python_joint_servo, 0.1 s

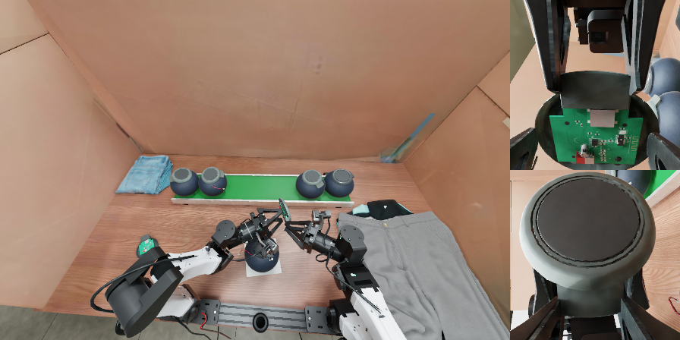R joints 10 42 21 10 -53 77, 222 -76 252, 46 88 -12, 2 -14 -99, 38. L joints -37 82 23 68 26 85, 258 -45 250, 43 -89 14, 5 -13 -99, 72. Camera -46 13 850, 64 5 -76, 6 -100 -1
right.servo_j([0.167, 0.733, 0.362, 0.177, -0.927, 1.345])
right.gripper.move(0.038)
left.servo_j([-0.641, 1.433, 0.394, 1.189, 0.458, 1.487])
left.gripper.move(0.072)

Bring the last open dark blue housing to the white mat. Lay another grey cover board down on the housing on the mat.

right.servo_j([0.164, 0.736, 0.359, 0.168, -0.978, 1.307])
right.gripper.move(0.023)
